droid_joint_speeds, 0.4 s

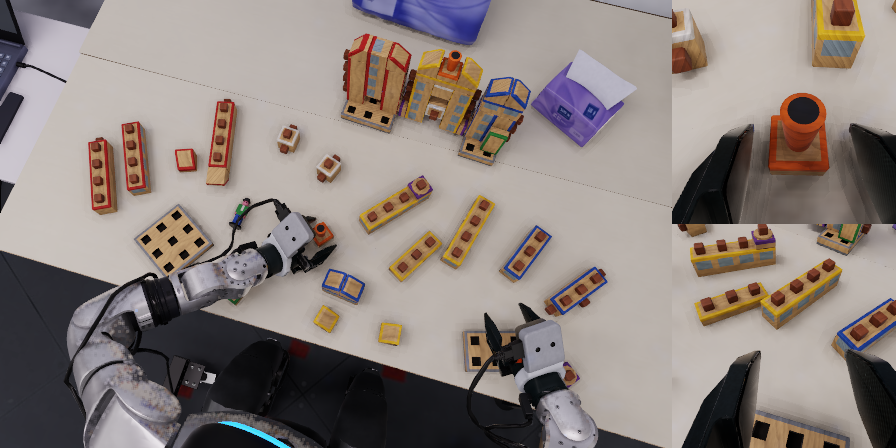R joints -5 -56 -8 -14 37 35 40, 320 -205 112, 68 54 -49, 64 -76 5, 49. L joints -24 51 -46 -6 -55 14 10, 336 101 21, 75 -43 -50, -49 -87 1, 55. Camera 137 -22 857, 26 12 -96, 43 -90 0

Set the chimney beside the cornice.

[0.00, 0.00, 0.00, 0.00, 0.00, 0.00, 0.00, 0.41, -0.02, -0.06, -0.03, 0.09, 0.04, -0.03, -0.03, 1.00]
